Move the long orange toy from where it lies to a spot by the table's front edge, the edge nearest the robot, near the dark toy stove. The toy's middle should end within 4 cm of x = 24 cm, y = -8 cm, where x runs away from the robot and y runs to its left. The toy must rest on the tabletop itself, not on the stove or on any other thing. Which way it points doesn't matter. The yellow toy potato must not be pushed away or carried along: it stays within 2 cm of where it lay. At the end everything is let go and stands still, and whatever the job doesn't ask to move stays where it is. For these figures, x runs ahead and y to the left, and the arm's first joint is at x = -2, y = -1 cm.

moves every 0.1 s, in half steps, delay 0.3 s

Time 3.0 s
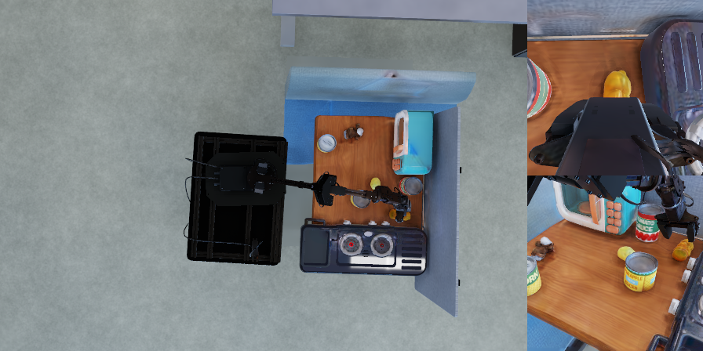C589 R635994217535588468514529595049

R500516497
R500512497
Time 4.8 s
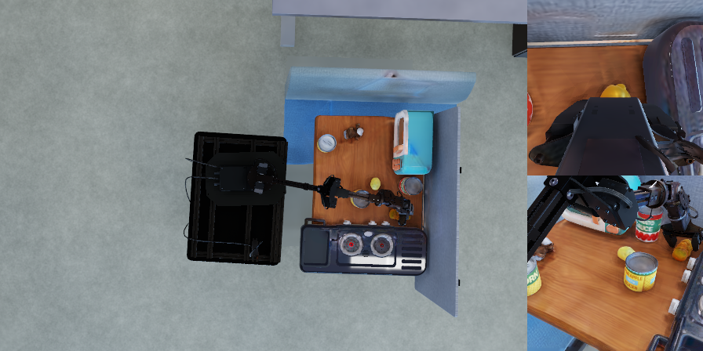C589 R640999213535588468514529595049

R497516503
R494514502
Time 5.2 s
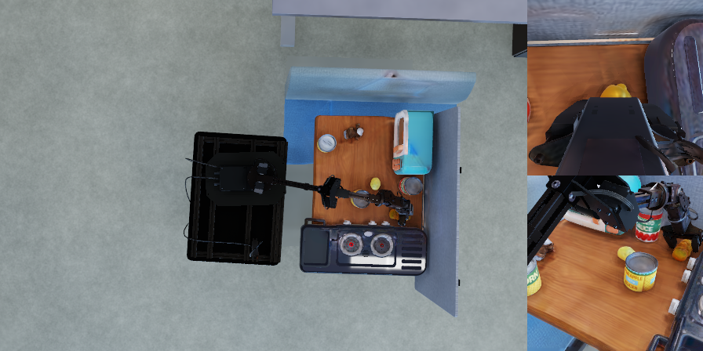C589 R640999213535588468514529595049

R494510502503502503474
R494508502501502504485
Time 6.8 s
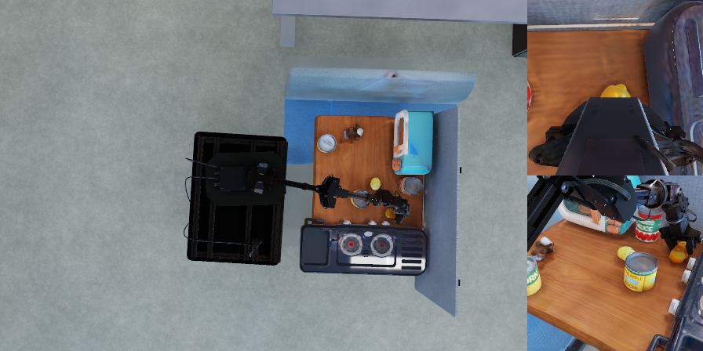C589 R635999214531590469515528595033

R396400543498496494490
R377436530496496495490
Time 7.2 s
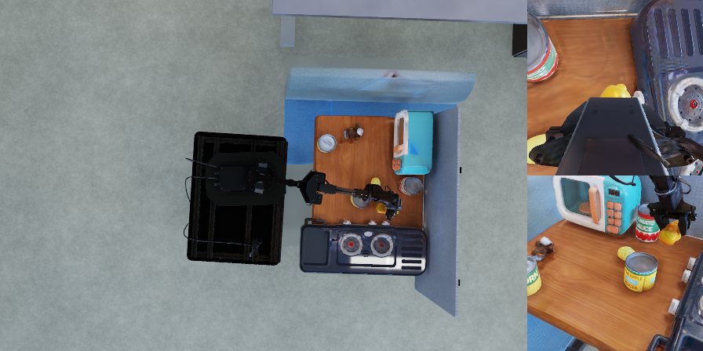C589 R620983220531590470516526595033

R366476513495496494490
R374494509497498493490
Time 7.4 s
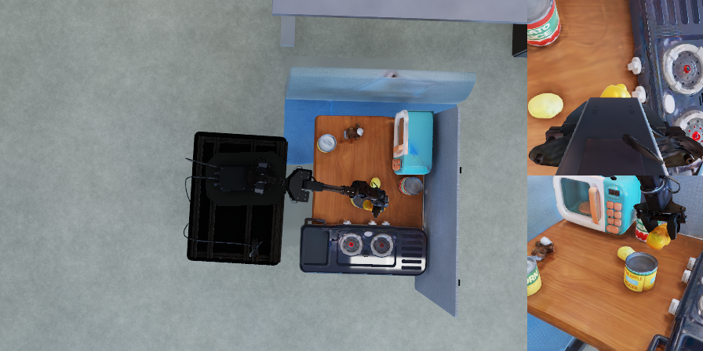C589 R606979222529591470516526595033

R380514507497498493490
R418560504498496494490
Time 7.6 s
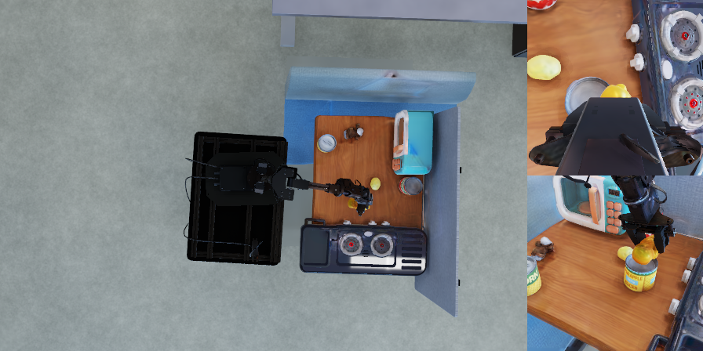C589 R593979224529591470515527595033

R457596501498498494490
R480602498
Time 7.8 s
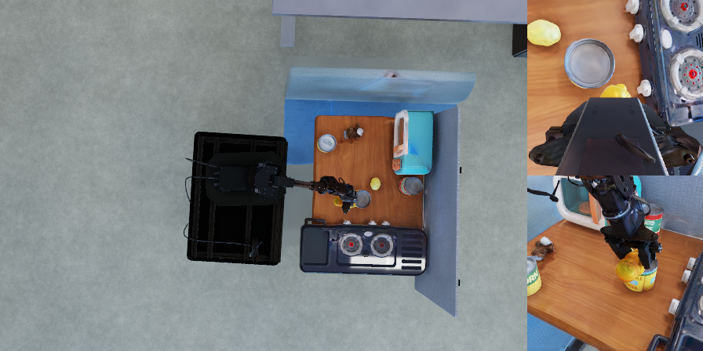C589 R580980226530590470515527595033

R487600500498496507490
R496568501498494504490
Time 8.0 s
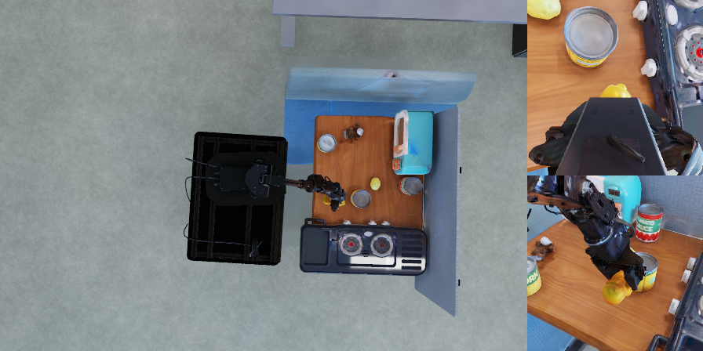C589 R574986226535589469516527595033

R495544504501494504490
R497520503
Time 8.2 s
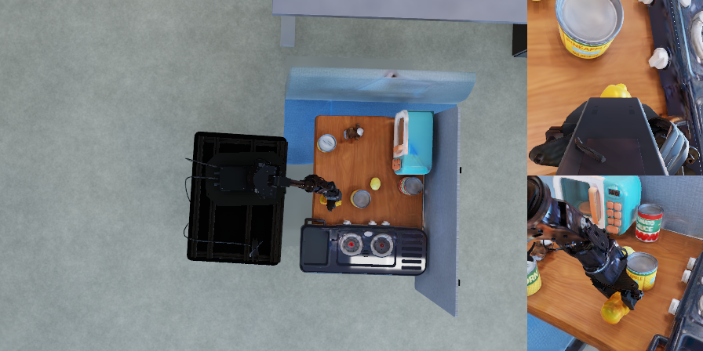C589 R573996226535588467518528594033

R500506503
hold
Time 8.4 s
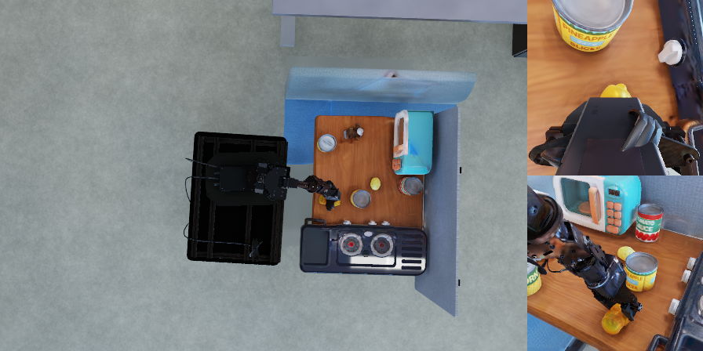C589 R573999225534588467517529594033

hold
hold
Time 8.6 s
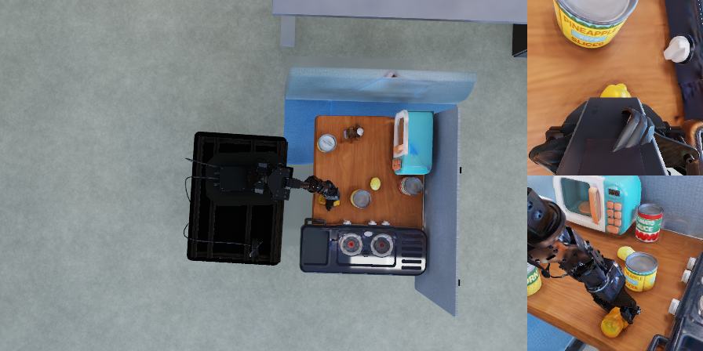C589 R573999226534588468516528594033

R500500500499496498517
R500500500499498498517
R500500500500500500512
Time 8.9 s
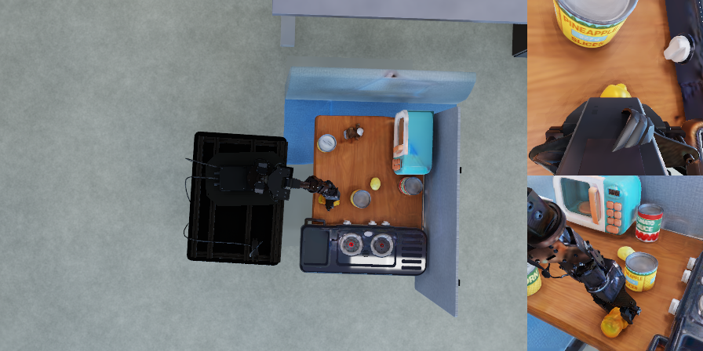C589 R573999226534588468516528595033

hold
hold
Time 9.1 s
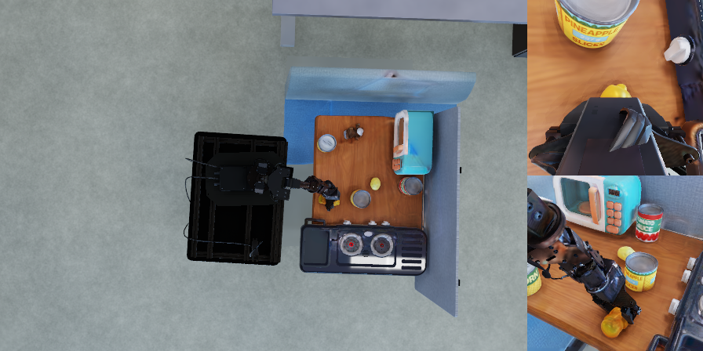C589 R573999225534588467516529594042

hold
hold
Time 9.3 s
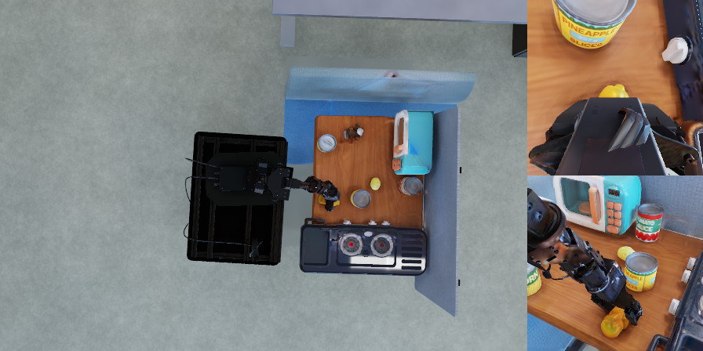C589 R573999225535588467516529594048

R498492504
R492482506
R486464511
R481448515
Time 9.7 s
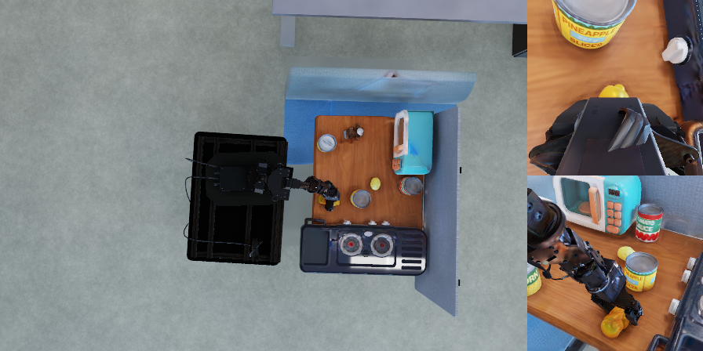C589 R573999225534588467516529594048

R490428510
R498418507
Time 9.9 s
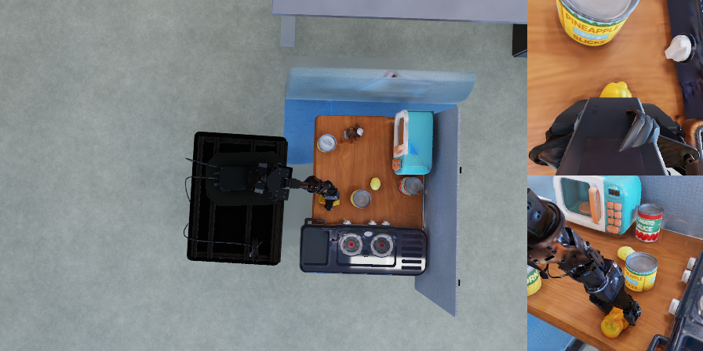C589 R572999226533589469515528595048

R505432503
R507448502499500493500
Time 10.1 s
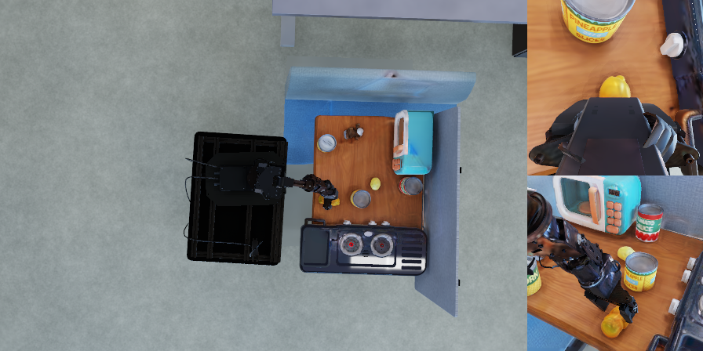C589 R570998227533589469515528595048

R508468501
R504482502
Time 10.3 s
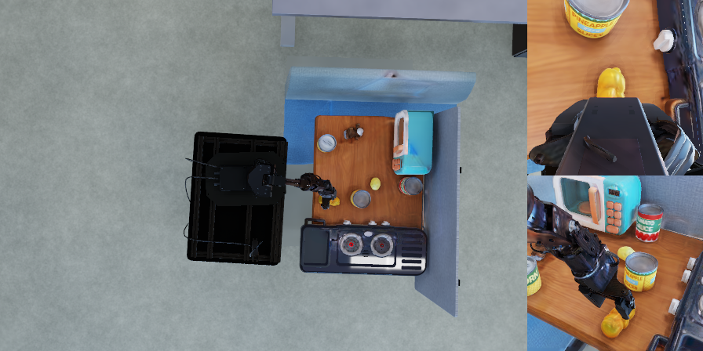C589 R567993228531590469514528595048

R504490502
R503490500
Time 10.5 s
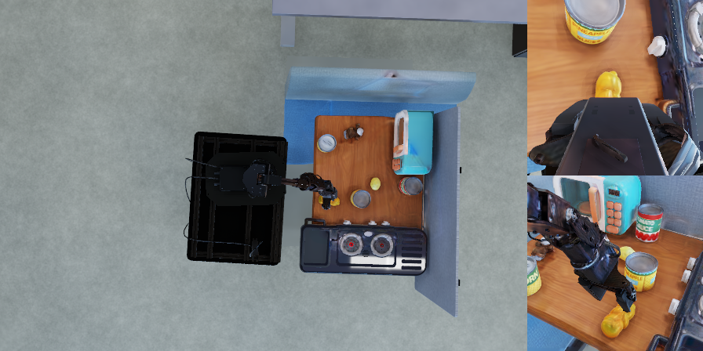C589 R568990228532589469514528595048

R503490500
R504490502
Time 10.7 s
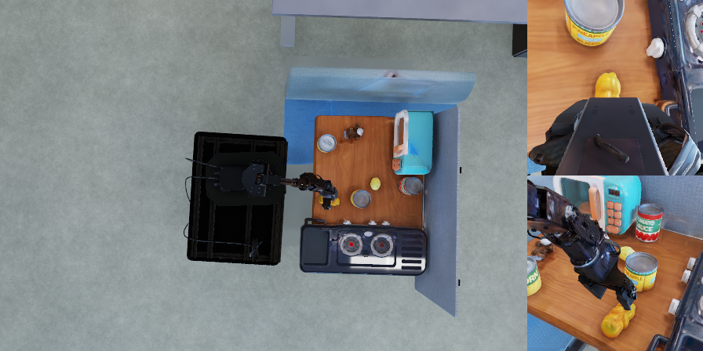C589 R568989228533589469515528595048

R504492502
R501496502
hold
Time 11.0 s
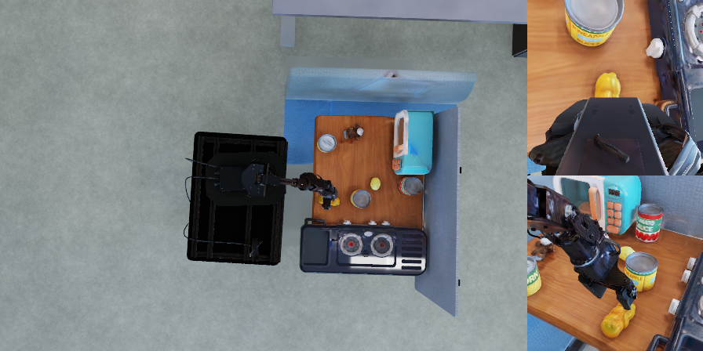C589 R568989228533589469515528595048

hold
hold
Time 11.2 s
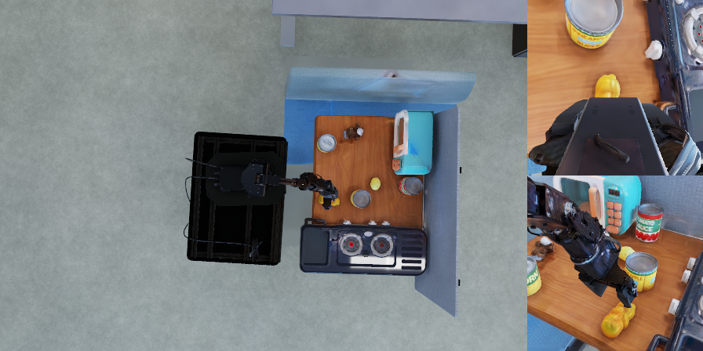C589 R568988228533589469515528595048

hold
hold
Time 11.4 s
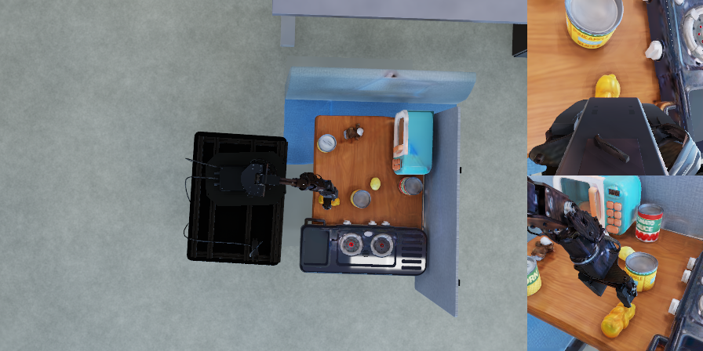C589 R568988228533589469515528595048

hold
hold
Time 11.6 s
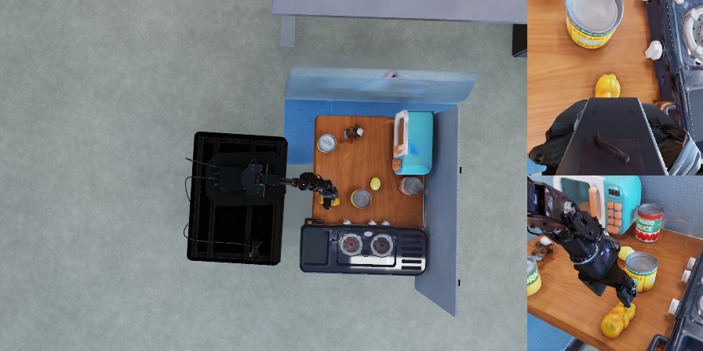C589 R568988228533589469515528595048

hold
hold
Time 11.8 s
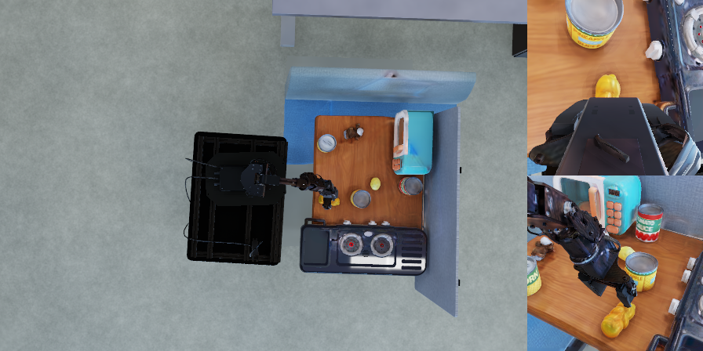C589 R568988228533589469515528595048

hold
hold
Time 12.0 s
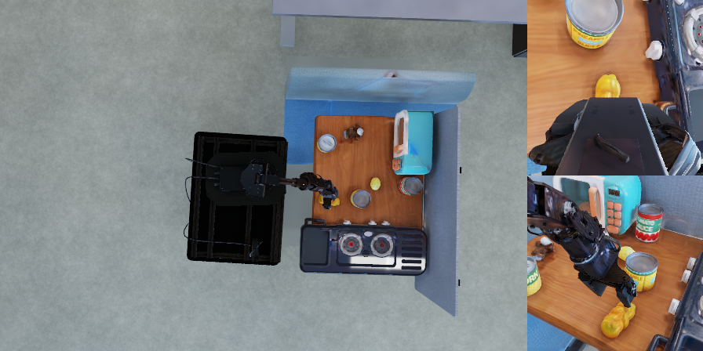C589 R568988228533589469515528595048

hold
hold
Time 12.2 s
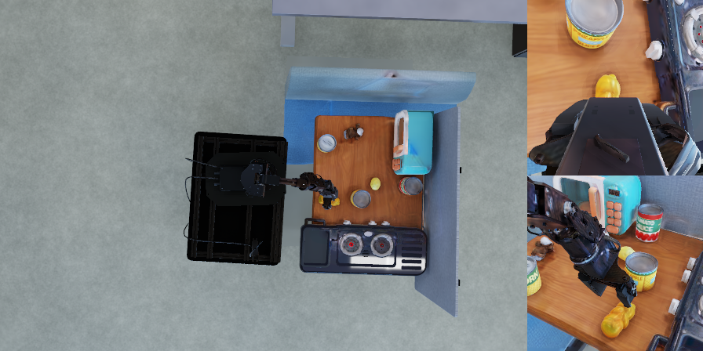C589 R568988228533589469515528595048

done
